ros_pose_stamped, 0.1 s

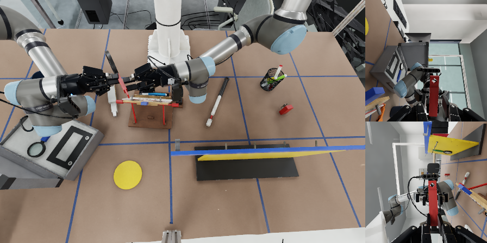R 450 -190 305, -20 98 -3, 3 -3 -100, 20. L 474 -145 305, 28 -96 3, -3 3 100, 40. Camera 849 3 804, -41 7 -91, 6 100 5
right_pose: {position: {x: 0.4501, y: -0.1896, z: 0.3054}, orientation: {x: -0.715, y: -0.079, z: 0.063, w: 0.692}}
right_gripper: {position: 0.0199}
left_pose: {position: {x: 0.4743, y: -0.1454, z: 0.3053}, orientation: {x: 0.689, y: 0.091, z: 0.107, w: 0.711}}
left_gripper: {position: 0.0400}

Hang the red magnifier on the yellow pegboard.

right_pose: {position: {x: 0.4502, y: -0.1895, z: 0.3055}, orientation: {x: -0.715, y: -0.079, z: 0.062, w: 0.692}}
right_gripper: {position: 0.0001}
left_pose: {position: {x: 0.4744, y: -0.1456, z: 0.3053}, orientation: {x: 0.689, y: 0.091, z: 0.107, w: 0.711}}
left_gripper: {position: 0.0357}
